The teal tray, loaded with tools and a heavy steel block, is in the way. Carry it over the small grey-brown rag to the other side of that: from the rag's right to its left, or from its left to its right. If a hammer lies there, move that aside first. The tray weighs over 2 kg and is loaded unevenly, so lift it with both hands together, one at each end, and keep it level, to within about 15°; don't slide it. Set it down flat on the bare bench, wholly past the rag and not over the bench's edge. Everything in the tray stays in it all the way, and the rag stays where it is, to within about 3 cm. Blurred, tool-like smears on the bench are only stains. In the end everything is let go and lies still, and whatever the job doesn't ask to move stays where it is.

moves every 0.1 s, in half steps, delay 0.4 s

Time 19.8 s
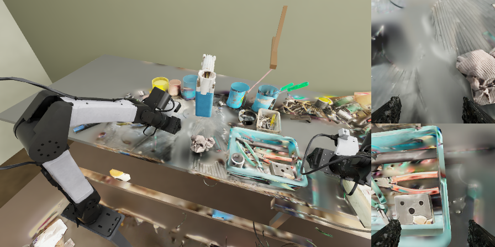C544 R610622338502574567595519476060 L487635388538580546585488449056

R512514523511500502500 L577464510518478483500
R510512524513500502500 L573468509518476483500
R511510526513498502500 L575470510518474483500
R512516530514498504500 L589472506518472483500
R510514524512498504500 L573474504516478484500
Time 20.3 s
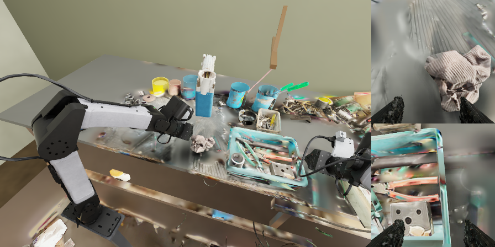C544 R612626341501571570595521477054 L501637382536579549588488454051

R510512522512500504494 L568474502514478485500
R510508522513500502494 L568476502514474485500
R512512523514500504500 L584478499514474485500
R508510518511498502500 L566484494511478488500
R508510516511498502500 L558490491509478490494
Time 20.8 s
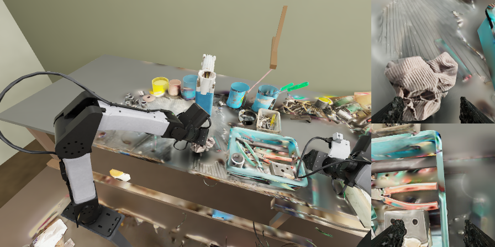C544 R613630344500569572595523479053 L514637377536577553590486459051

R508506516511498502500 L552490497510476492494
R508506516510500503500 L559488499512476492500
R507508514510500503500 L553492495510480492500
R506504511510500503500 L537494496509482495500
R506504511508500504500 L526492502509482495500
